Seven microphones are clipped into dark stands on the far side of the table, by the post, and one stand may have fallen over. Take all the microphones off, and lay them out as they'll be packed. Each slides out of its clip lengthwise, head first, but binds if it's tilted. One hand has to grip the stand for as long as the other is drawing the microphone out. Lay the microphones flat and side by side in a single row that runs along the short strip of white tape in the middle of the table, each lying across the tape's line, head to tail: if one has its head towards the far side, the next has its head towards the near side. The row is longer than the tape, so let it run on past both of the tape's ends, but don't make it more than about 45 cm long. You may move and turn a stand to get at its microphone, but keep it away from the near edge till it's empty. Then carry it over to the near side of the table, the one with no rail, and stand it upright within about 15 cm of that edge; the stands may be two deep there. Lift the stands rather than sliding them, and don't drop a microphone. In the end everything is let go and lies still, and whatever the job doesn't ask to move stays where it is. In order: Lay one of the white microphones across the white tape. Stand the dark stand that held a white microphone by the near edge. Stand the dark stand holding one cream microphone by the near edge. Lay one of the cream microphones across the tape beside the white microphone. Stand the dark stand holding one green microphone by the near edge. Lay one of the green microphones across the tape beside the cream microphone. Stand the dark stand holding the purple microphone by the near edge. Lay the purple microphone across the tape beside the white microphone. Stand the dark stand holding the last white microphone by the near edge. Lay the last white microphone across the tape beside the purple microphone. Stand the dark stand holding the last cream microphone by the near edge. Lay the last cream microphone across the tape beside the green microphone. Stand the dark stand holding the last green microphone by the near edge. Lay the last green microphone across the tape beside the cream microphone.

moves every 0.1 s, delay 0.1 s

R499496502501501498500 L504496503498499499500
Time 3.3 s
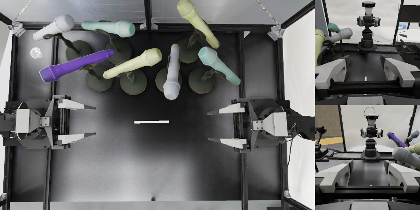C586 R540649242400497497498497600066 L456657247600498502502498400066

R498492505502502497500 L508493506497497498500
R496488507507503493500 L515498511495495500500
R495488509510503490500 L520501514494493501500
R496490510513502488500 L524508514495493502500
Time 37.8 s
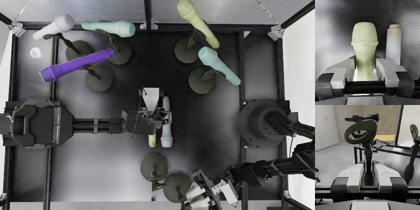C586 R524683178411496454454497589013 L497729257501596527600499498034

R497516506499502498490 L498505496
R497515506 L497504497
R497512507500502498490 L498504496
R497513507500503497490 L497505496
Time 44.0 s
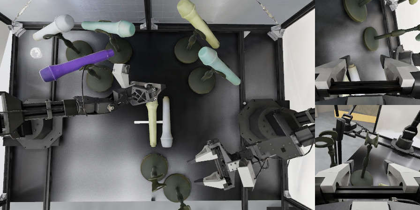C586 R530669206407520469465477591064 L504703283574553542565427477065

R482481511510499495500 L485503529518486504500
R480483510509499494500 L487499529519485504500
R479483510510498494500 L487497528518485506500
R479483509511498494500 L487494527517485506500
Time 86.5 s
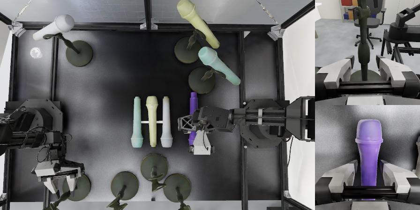C586 R543725238502598481400501498048 L415706179511513401401502490047

L501497499
R496493500500499501500 L498498505499500501500
R493486501500499502500 L495498511
R492479502 L496495520
R492475501500500503500 L499493526499498501500
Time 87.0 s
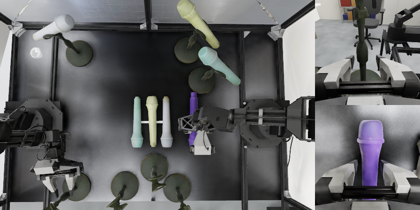C586 R543724238503598480400502497048 L414705181510513401400501490047

R493470501 L498492532
R494467501 L495492535
R494463501 L501494538501497500519
R495462501 L506496538502495500519
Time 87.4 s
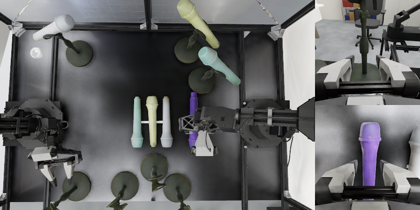C586 R543715238503598480400502497048 L414702192512512401401501488051

R492462505502501503517 L512499536502491500511
R489461509503502503517 L517501533503489500500
R486464512505503504510 L519501531503487500500
R484466514506503504500 L520502531503486501500
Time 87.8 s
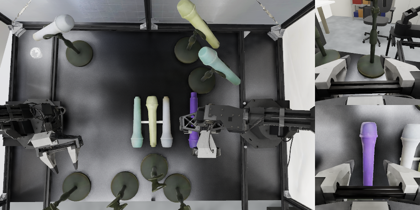C586 R542704240502598483400502498064 L418702205523515404403502477065

R481470517507504504500 L520500533501483501500
R479471519507505504500 L520499535500481501500
R477472519507505505500 L520497536499480500500
R477474518507505505500 L519496536498479500500
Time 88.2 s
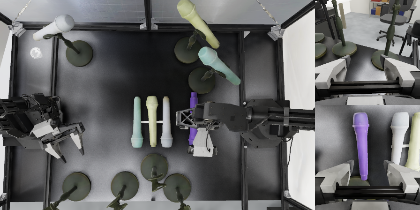C586 R537696245499600491400499502064 L424702216542517411409501458065

R477477518508505505500 L517495537498478500500
R477478517508505505500 L516494539498477500500
R476479517508505506500 L514495541499477499500
R476479516507505506500 L512496541499477499500
